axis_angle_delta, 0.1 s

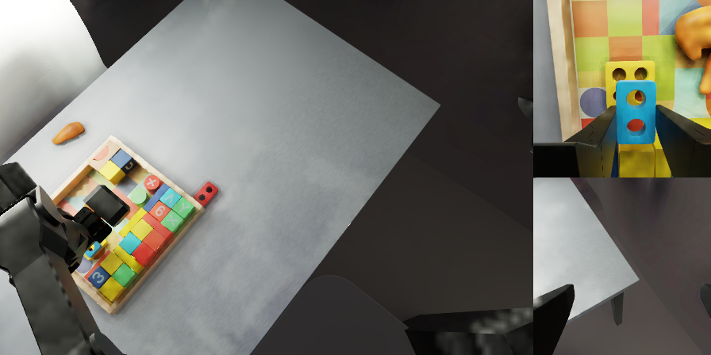R 356 -253 285, 76 -2 -65, -1 -100 2, 86. L 444 433 57, 17 10 -98, 51 -86 0, 24. Camera 222 191 733, 32 -12 -94, -34 -94 0

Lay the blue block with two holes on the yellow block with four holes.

right position: 0.0 0.0 0.0; rotation: 0.07 -0.86 0.50 0.1
left position: 0.1 0.2 0.0; rotation: -0.19 0.18 0.96 0.3; gripper: 1.8
